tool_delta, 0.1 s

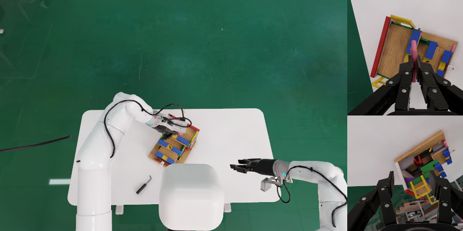R 320 1133 342, -49 81 32, -81 -30 -50, 53. L 25 1054 475, 40 90 16, -21 26 -94, 7. Camera 1393, 1 88 47, 100 -1 0

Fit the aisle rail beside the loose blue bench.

R502499500500500501501 L495506509498491517493
